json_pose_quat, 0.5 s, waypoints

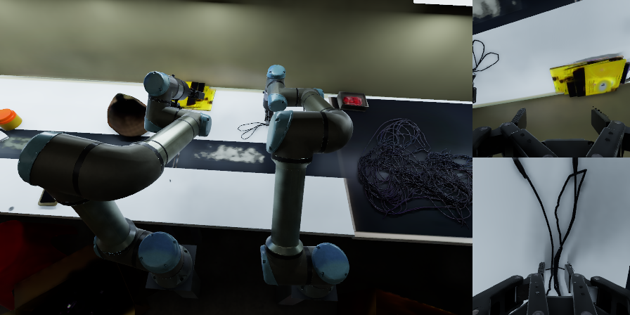R 715 -97 25, 0 0 -100, -99 -13 0, 30. L 647 254 258, 66 -18 -73, 26 97 0, 88. Camera -199 31 1067, 55 1 -84, 6 -100 2
{"right": {"position": [0.715, -0.097, 0.025], "rotation": [0.000, -0.751, 0.660, 0.002], "gripper": 0.030}, "left": {"position": [0.647, 0.254, 0.258], "rotation": [0.364, 0.123, 0.922, -0.048], "gripper": 0.088}}

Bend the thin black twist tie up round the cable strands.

{"right": {"position": [0.716, -0.094, 0.020], "rotation": [-0.001, -0.751, 0.660, 0.002], "gripper": 0.055}, "left": {"rotation": [0.365, 0.123, 0.921, -0.048]}}
